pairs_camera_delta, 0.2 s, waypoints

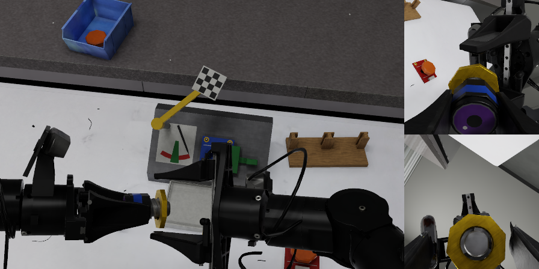R -45 87 535, -93 -2 36, -4 100 -3, 65. L -80 89 526, 95 6 30, 30 9 -95, 34. Camera 758, 0 -58 -81

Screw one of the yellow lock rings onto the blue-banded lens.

R: position x=+0 y=+0 z=+0 rotation rx=-0.1 ry=-0.1 rz=+0.0 grip=+1 | L: position x=-1 y=-1 z=+3 rotation rx=-31.3 ry=-1.3 rz=-9.8 grip=-34
